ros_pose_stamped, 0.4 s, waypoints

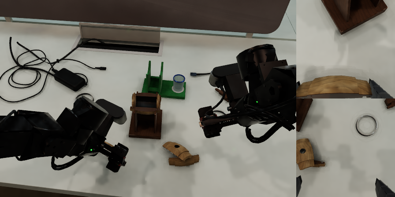R 342 -189 150, 44 17 -88, 36 -93 0, 87. L 311 88 46, 49 -24 -84, -44 -90 0, 80. Camera -37 -53 611, 68 7 -73, 11 -99 0
right_pose: {position: {x: 0.3418, y: -0.1895, z: 0.1504}, orientation: {x: -0.954, y: -0.179, z: -0.237, w: 0.044}}
right_gripper: {position: 0.0874}
left_pose: {position: {x: 0.3114, y: 0.0884, z: 0.0464}, orientation: {x: 0.934, y: -0.218, z: 0.277, w: 0.064}}
left_gripper: {position: 0.0798}

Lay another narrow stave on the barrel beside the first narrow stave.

right_pose: {position: {x: 0.3418, y: -0.1895, z: 0.1503}, orientation: {x: -0.954, y: -0.179, z: -0.237, w: 0.043}}
right_gripper: {position: 0.0878}
left_pose: {position: {x: 0.3897, y: 0.0466, z: 0.1644}, orientation: {x: 0.957, y: -0.042, z: 0.286, w: 0.027}}
left_gripper: {position: 0.0680}
